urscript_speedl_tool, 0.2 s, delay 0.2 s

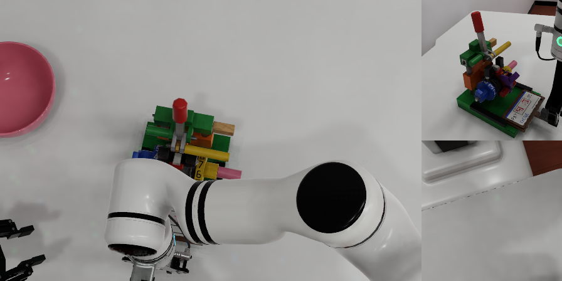R -72 994 131, 0 100 -2, -98 0 19, 25. L -230 882 138, 73 60 34, 42 1 -91, 36. Camera 1035, 0 95 30, 100 0 0

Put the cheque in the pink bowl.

speedl(in_tool([-0.091, -0.060, -0.091, -0.30, -0.02, 0.02]), a=5) # right
rq_move(155) # right
speedl(in_tool([0.004, 0.000, 0.083, -0.22, -0.25, 0.23]), a=5) # left
rq_move(68) # left
